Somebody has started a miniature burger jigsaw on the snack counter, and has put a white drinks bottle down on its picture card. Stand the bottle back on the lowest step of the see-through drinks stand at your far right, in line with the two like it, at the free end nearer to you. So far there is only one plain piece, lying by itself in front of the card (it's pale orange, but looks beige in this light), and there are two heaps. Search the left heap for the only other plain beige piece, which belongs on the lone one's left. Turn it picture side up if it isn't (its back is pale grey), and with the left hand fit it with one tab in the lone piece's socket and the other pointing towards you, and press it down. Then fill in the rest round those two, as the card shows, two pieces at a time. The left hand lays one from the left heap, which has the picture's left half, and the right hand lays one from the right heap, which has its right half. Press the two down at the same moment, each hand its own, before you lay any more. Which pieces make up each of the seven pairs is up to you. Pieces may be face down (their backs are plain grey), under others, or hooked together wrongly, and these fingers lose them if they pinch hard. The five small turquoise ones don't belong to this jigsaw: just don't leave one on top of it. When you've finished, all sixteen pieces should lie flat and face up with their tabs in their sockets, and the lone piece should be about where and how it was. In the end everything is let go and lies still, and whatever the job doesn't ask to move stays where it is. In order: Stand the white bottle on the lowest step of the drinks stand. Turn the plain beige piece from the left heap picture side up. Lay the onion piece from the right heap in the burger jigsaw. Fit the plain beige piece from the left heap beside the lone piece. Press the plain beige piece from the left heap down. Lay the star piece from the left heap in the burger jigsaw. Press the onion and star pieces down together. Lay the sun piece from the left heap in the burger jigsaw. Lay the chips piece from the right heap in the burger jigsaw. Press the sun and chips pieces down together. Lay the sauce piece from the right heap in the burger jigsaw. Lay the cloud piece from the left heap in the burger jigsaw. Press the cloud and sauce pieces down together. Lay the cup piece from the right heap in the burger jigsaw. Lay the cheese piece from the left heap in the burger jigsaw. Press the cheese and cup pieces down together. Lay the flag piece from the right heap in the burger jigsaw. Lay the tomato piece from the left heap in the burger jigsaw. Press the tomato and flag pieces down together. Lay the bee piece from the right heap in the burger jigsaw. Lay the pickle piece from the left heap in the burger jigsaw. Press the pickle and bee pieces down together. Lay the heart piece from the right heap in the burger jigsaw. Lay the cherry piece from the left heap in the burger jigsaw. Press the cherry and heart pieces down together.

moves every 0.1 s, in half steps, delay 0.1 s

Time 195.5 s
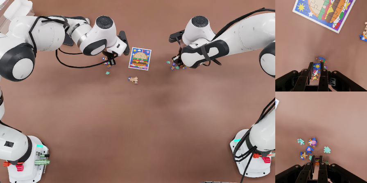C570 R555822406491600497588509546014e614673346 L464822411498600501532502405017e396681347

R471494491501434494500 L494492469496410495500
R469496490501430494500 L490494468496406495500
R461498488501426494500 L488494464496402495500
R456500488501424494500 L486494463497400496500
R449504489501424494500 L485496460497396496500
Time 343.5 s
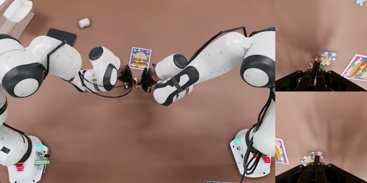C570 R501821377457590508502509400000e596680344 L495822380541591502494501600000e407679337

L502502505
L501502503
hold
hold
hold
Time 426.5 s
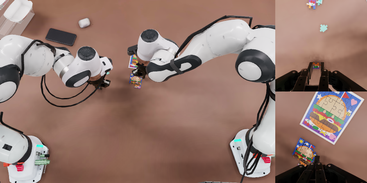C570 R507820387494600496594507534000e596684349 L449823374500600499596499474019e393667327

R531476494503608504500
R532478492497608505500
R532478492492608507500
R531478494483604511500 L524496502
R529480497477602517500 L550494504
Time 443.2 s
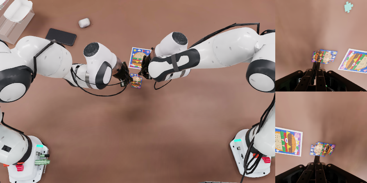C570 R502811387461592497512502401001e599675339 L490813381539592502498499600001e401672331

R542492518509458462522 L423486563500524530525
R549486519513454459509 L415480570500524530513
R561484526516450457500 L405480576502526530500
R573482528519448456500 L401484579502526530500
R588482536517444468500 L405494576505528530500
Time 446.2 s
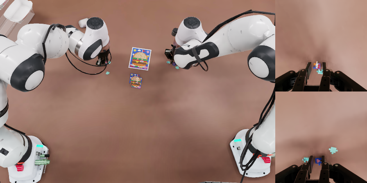C570 R548824410493600501597507477024e606677346 L456825411500600500533500595027e404679340

R502494496
R502494496
R501496498
hold
hold
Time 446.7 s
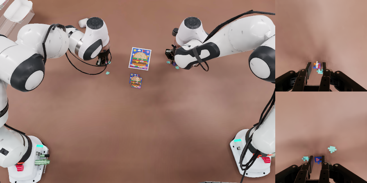C570 R549823410493600502597507477024e607676346 L456825411500600500532500595027e404679340

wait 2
R498504499 L499500497
R498506499498498499500 L499502497
R499508502 L499506497
R499510502500496500500 L499508497
R499512502500494500500 L499510497
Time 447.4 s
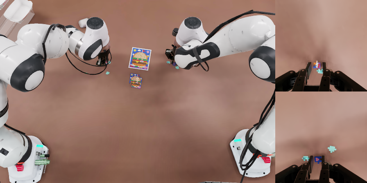C570 R549823409493600502597507477024e607676346 L456825411500600500533500595027e404679340

R499516502 L499512497
R498516504500494500500 L499514497
R497518505 L500514500
R496516507 L500514500
R496516507 L500514500
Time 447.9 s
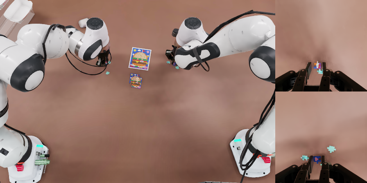C570 R549824409494600501598507480024e607676346 L456825410500600500532500595027e404679340

R496516507 L502514501
R496516507 L502514501
R494516506 L502512501
R494512508 L502512501
R494508508 L502512501
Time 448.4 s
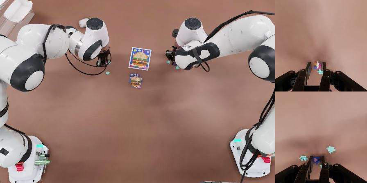C570 R549825409493600501598507480024e607676346 L456825410500600500532500595027e404679340

R494506508 L502510501
R494506506 L501506503
R497506505 L503502504
R498506504 L503502504
R500506500 L503502504
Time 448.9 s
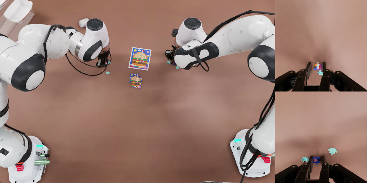C570 R549825410493600501598507481024e606677347 L456826410500600500533500595027e405680340

R500504500 L503502504
R501504498 L503502504
R501504498 L503502504
R501504498 L503502504
R501504498 L501502503
R501504498
R501504498
R501504498
R501504498 L500502500500502500490
R501504498 L500502500500502500490
R501504498 L498500499500502500491
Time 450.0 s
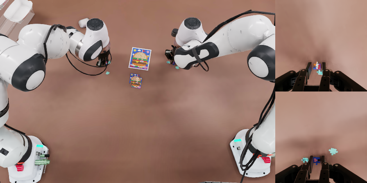C570 R548825410493600502598507481024e606677347 L456826411500600500533500595021e405680340

R501504498 L496498498
R501504498
R501504498
R501504498
R501504498
R501504498 L496494498
R501504498 L496488498
R501504498 L496482498
R501504498 L496476498
R501504498 L496478498
R501504498 L496478498
R501504498 L497478496
R501504498 L497478496
R501504498 L496478495
R501504498 L496478495
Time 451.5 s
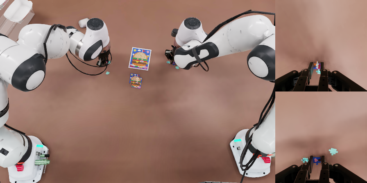C570 R548825410493600501598507481024e606677347 L457826411501600501533499594017e405680340

R501504498 L494482494
R501504498 L493486492
R501504498 L493492492
R501504498 L493500492
R501504498 L494504494
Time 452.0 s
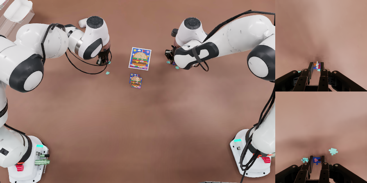C570 R548825410493600501598507481024e606677347 L457823411501600500533500594017e404679339

R501504498 L496504495
R501504498
R501504498
R501504498 L503500504
R501504498 L502500505
R501504498 L503500504
R501504498 L503500504
R501504498 L503500504
R501504498
R501504498
R501504498
R501502498498498499493
R501502498498498499493
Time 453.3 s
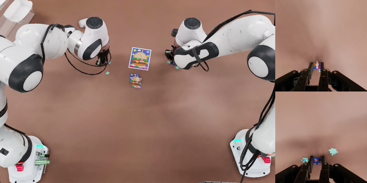C570 R548825410493600501598507481024e606677347 L456823410500600500533500594017e404678339

R501502498498498499494
R502502496
R502502496
R502502496
R502502496
R502502496
R502496496
R502492496
R502486496
R502480496
R502480496
R502480496
R504480497
R505480496
R504480497
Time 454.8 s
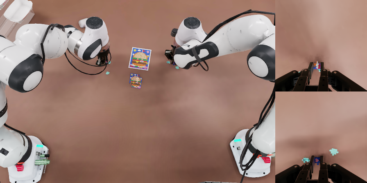C570 R548825410493600501598507481017e606677347 L456823410500600500533500594017e404678339

R504482497
R506484497
R505486496
R505488496
R506494494
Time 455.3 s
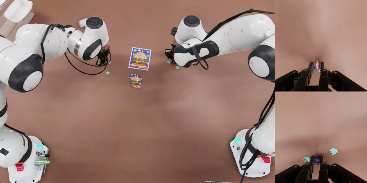C570 R548823411493600500598507481017e607677347 L456823410500600500533500594017e404678339

R506498494
R506502492
R504504493
R502502496
hold
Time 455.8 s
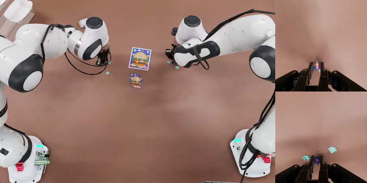C570 R549823410494600500598506482017e607676346 L456823410500600500533500594017e404678339

hold
R498500504
hold
hold
hold
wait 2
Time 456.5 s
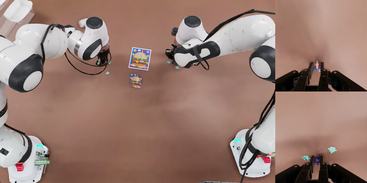C570 R549823410493600501598507482017e607676346 L456823410500600500533500594017e404678339

R500494500500494500500
R498488499500488500500
R498484499500464500512
R499482497500444500512
R500484496499424497511
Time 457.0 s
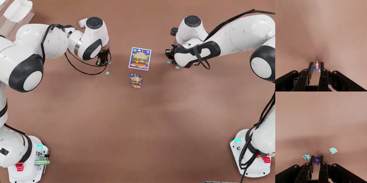C570 R548822410492600501599508492024e608675346 L456823410500600500533500594017e404678339

R502486496499412497500
R499490497500402496500
R496492498500396496500
R493494501498394495500
R490498502498392495500
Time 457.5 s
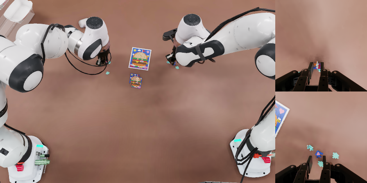C570 R549820408493600498587507549029e611675346 L456823410500600500533500594017e404678339

R491504504497394496500
R489510508497398496500
R489518508497406496500
R488524510496414498500
R487532511496442498500
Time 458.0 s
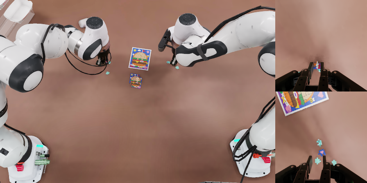C570 R549819406497600496538505592029e613675347 L456823410500600500533500594017e404678339

R487538511496466498500
R488534514496484498500
R487526516496492498500
R486518518
R486514518
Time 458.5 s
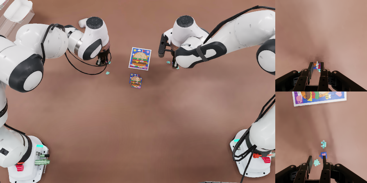C570 R549822406499600494520506598029e613677350 L456823410500600500533500594017e404678339

R489512517
R490512515
R492512511
R492510507
R495506504
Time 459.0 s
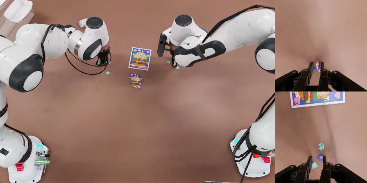C570 R547823408499600494518506598029e612679352 L456823410500600500533500594017e404678339

R498502499
hold
R504496497
R504494497
R504494497
R504496497
R504496497
R504496497
R504496497
R504496497
R504494497
R505494498
R505494496
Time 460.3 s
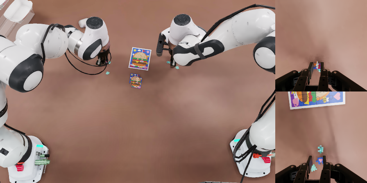C570 R547824408499600493518507598029e612680353 L456823410500600500534500594017e404678339

R505496496
R505498496
R502500496
hold
hold
